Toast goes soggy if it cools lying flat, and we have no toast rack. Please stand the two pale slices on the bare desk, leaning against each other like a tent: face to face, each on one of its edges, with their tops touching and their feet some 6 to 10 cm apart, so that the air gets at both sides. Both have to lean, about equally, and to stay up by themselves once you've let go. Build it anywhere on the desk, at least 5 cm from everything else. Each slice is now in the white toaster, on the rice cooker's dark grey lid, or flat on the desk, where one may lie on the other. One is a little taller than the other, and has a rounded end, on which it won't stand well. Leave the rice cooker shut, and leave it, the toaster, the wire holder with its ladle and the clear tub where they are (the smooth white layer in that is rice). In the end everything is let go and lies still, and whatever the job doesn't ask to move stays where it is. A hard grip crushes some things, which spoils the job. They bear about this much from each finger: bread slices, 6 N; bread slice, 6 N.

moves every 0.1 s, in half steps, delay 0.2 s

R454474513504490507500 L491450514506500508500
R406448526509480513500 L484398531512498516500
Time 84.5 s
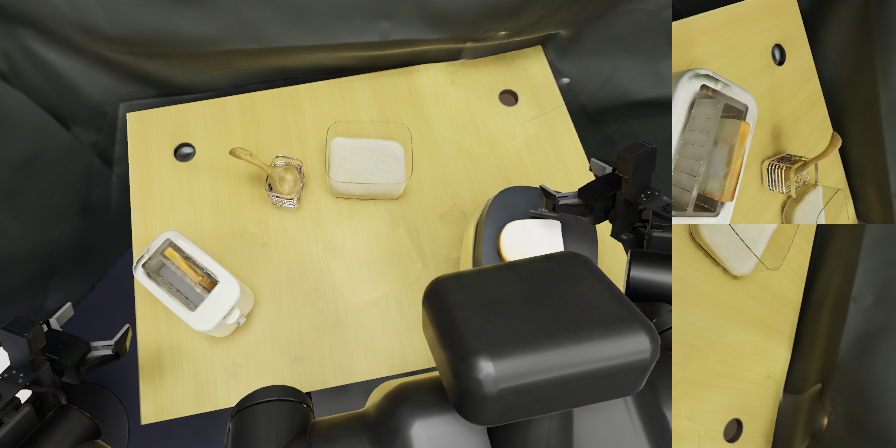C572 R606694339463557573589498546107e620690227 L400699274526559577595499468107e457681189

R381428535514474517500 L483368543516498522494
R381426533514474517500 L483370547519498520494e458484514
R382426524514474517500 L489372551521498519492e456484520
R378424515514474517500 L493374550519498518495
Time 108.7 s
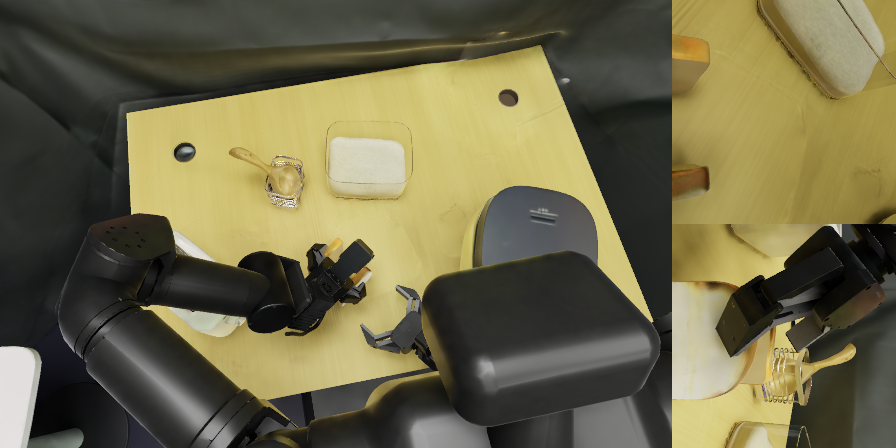C572 R520744285429522567569499573106e629688232 L505741303530581551571517431107e430632272

L494518505489500488500
L494526505486498485500
L498530499482498482500
L497510491491498489482
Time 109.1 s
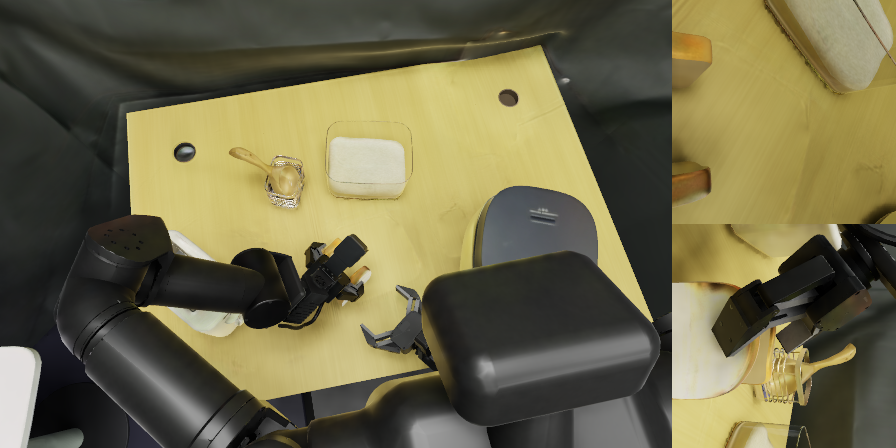C572 R520744285429522567569499573106e629688232 L505744304537582545571506430107e429633271

L495492484499498498482
L495486484498500499470
L492486491498500501480
L491488495499500502474
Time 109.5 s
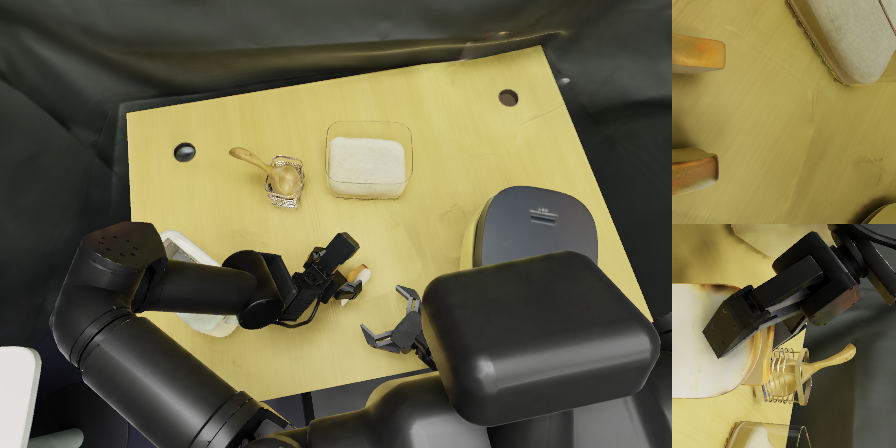C572 R520744285429522567569499573106e629688232 L505744302541582541572499430085e428633269

L494490494500500500483e488498484
L492494493500500500477e488500484
L495494496500498500485
L499496498500500500483
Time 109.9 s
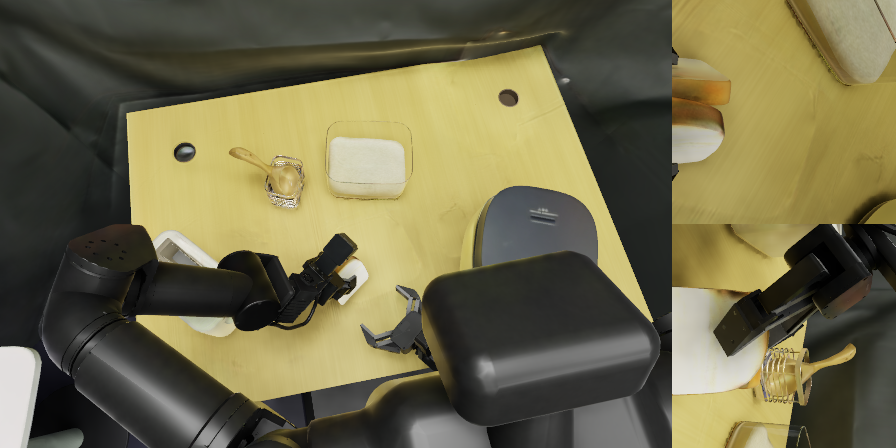C572 R520744285429522567569499573106e629688232 L503742301540582541572500430056e426632267

L498498499500500500490
L496500499500500500494
hold
hold
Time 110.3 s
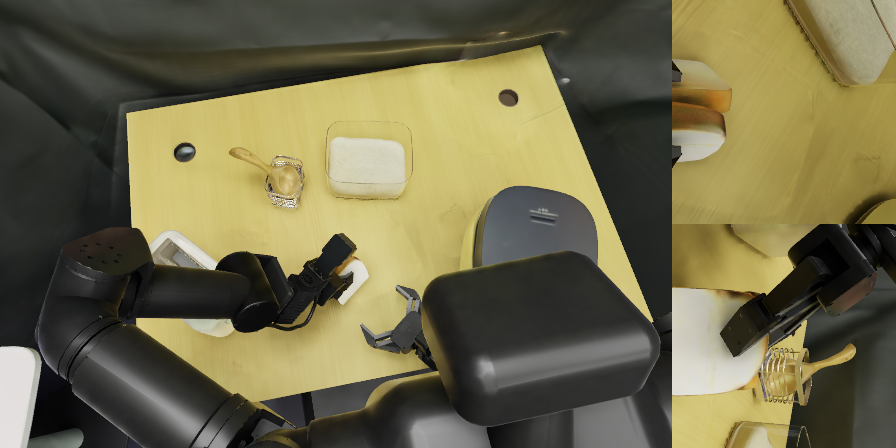C572 R520744285429522567569499573106e629688232 L503742301540582541572500430040e426632266

hold
L501498498500500500508
L501498498500500500508
L500498500500500500514
L498500499499500502510
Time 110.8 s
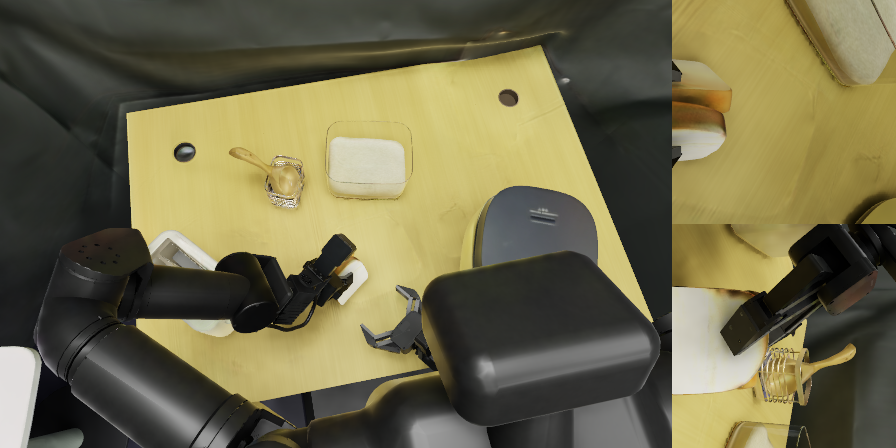C572 R520744285429522567569499573106e629688232 L503742300540582541572500430046e425632266

L500500500500500500506
hold
hold
hold
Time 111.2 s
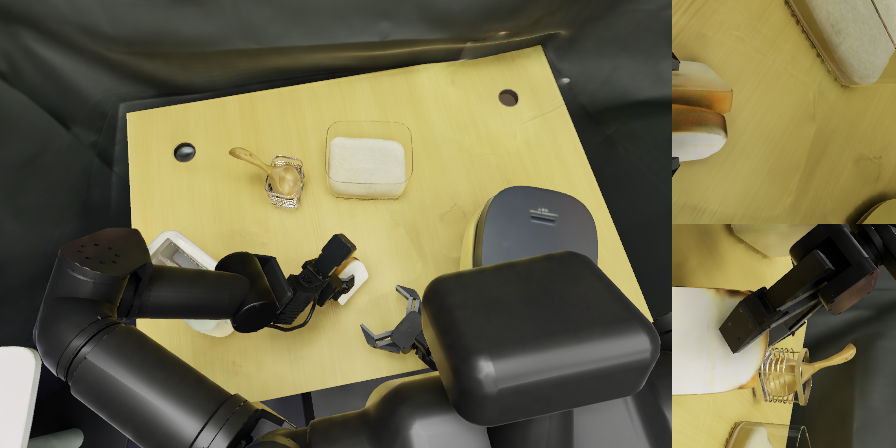C572 R520744285429522567569499573106e629688232 L503741301540582541572500430055e425631266

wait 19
L498502501499500502492
L497504503499500502492
L497502503500500500486
L499500502500500500490
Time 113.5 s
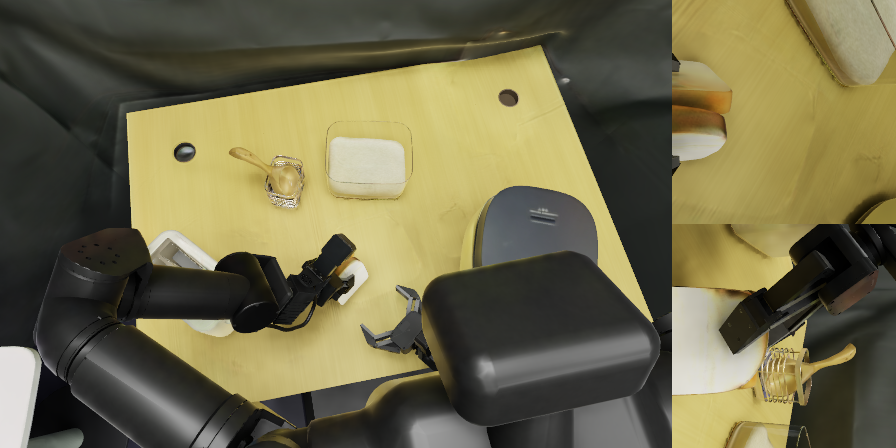C572 R520744285429522567569499573106e629688232 L503742301540582541572500431049e425631266

L500498500500500500493
hold
hold
hold
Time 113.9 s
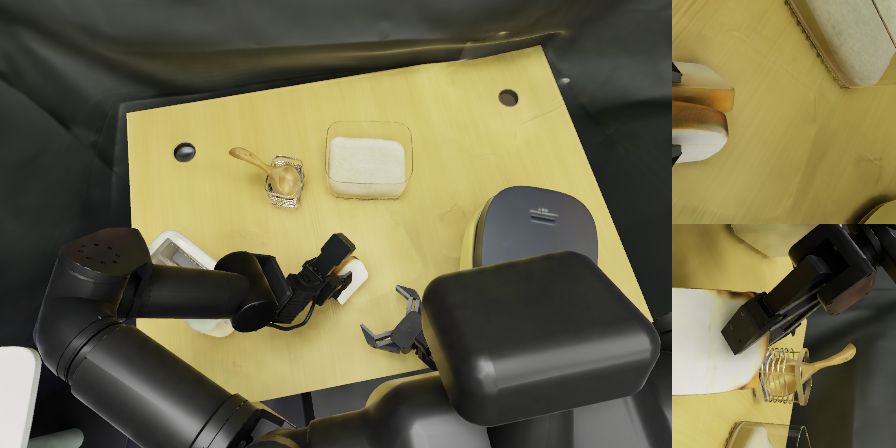C572 R520744285429522567569499573106e629688232 L503742301540582541572500431039e425631266

L500498500500500500509
L500498500500500500509
L500498500500500500514
L500500500500500500510
L500500500500500500506
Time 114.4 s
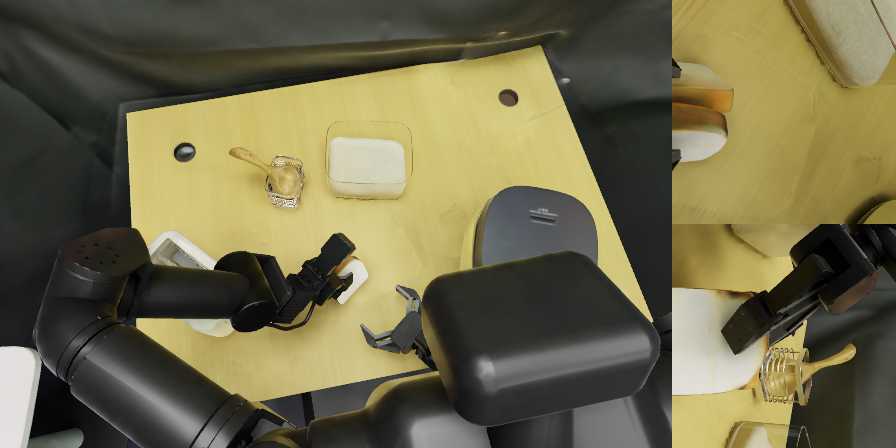C572 R520744285429522567569499573106e629688232 L503742301540582541572500430049e425631266

hold
hold
hold
hold
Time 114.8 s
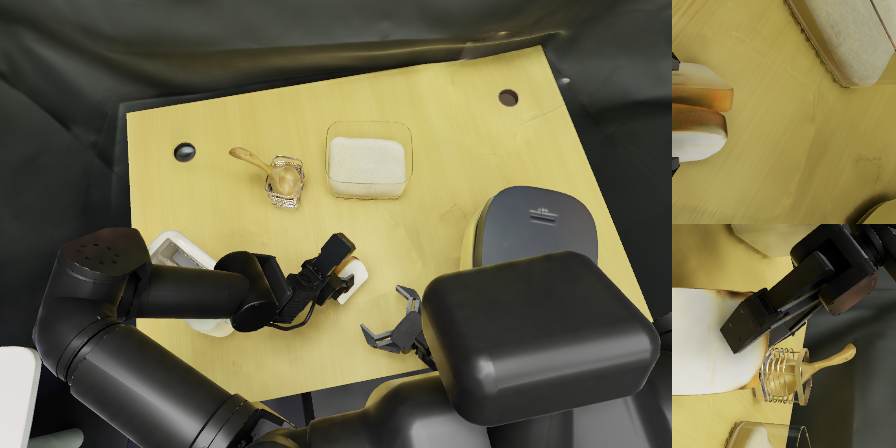C572 R520744285429522567569499573106e629688232 L503742301540582541572500430055e425630265

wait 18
L494470494500500500513
L485440487500500500513
L479414485502500501519
L476406482502500501512
L475398480502498499515
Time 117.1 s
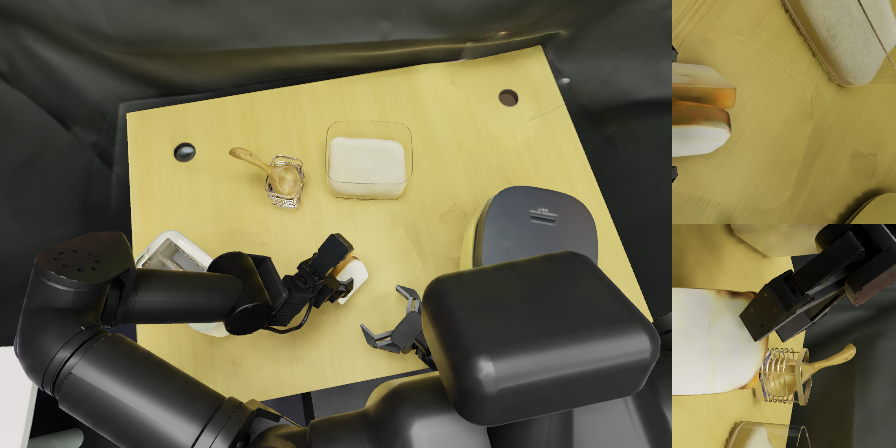C572 R520744285429522567569499573106e629688232 L500733298540583540572500430070e421625259

L472394481502498499510
L483430495502498499506
L495468511e488500463
L499496504e496508486
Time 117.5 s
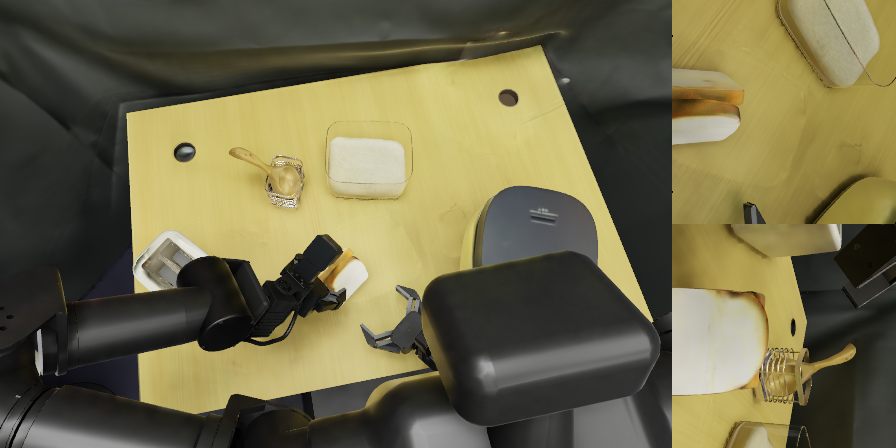C572 R520744285429522567569499573106e629688232 L496715293540582541572499431085e414616245

hold
hold
hold
hold
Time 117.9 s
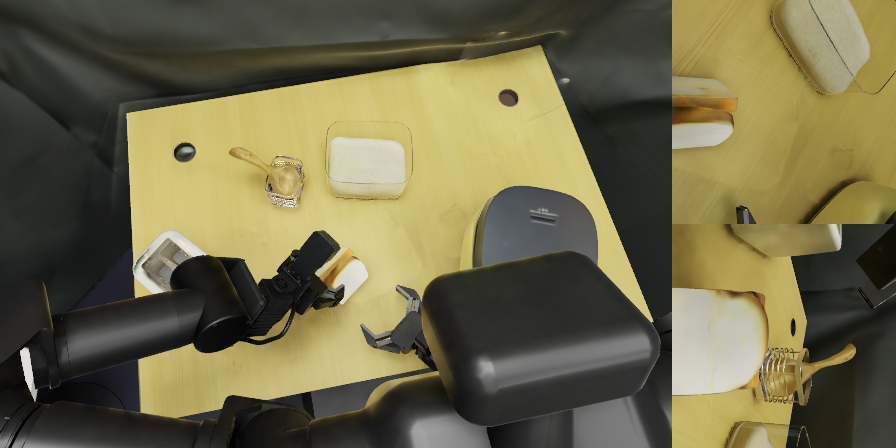C572 R520744285429522567569499573106e629688232 L495715294539582541572500431085e413616242

hold
hold
hold
hold
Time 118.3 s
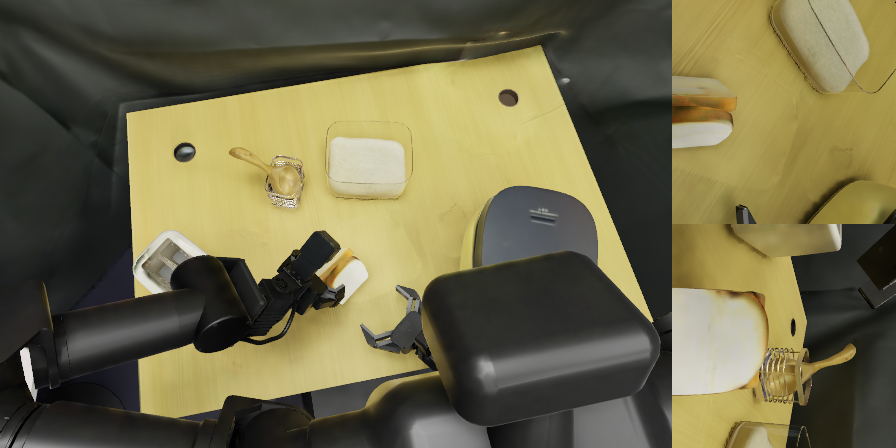C572 R520744285429522567569499573106e629688232 L496715294540582541572500431085e413616242

hold
hold
hold
hold
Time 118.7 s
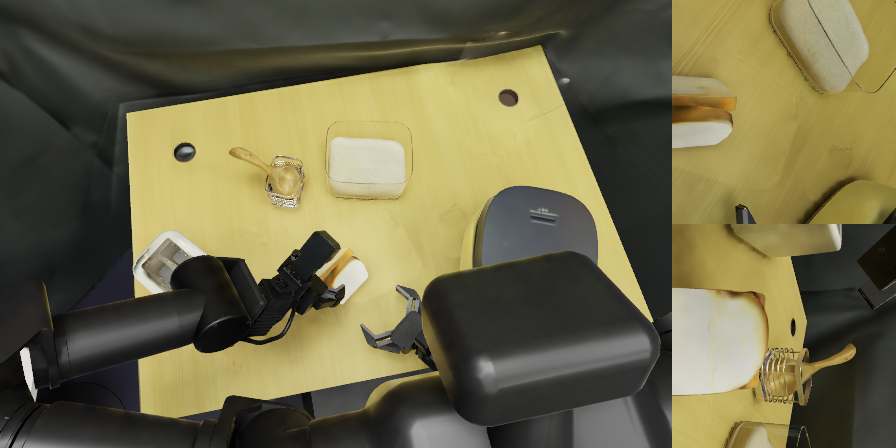C572 R520744285429522567569499573106e629688232 L496715294540582541572500431085e413616242

hold
hold
hold
hold
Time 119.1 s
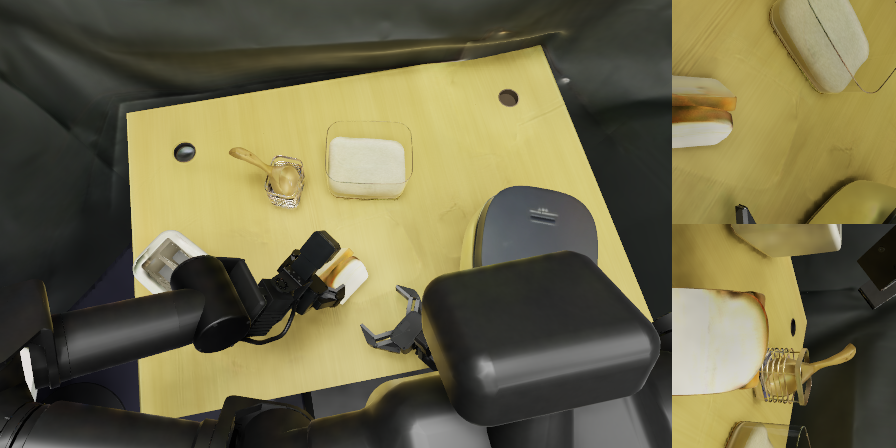C572 R520744285429522567569499573106e629688232 L496715294540582541572500431085e413616242

done
